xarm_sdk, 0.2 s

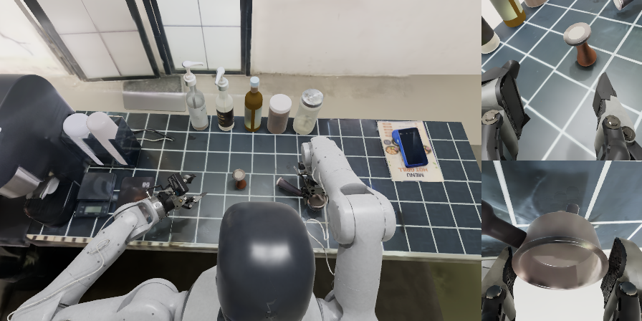R 381 -235 75, -29 -16 -94, 13 -98 13, 78. L 386 191 164, 63 -73 -25, -78 -59 -22, 59. Camera 16 22 1070, 46 3 -89, 5 -100 -1
right.set_servo_cartesian([381.2, -235.4, 75.3, 172.3, 17.8, 5.1])
right.set_gripper_position(548)
left.set_servo_cartesian([386.4, 190.5, 164.5, -138.4, -70.3, -92.7])
left.set_gripper_position(419)

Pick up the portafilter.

right.set_servo_cartesian([387.6, -228.5, 77.2, 172.6, 17.2, 17.7])
right.set_gripper_position(261)
left.set_servo_cartesian([382.3, 139.6, 161.9, -149.7, -71.9, -85.5])
left.set_gripper_position(424)
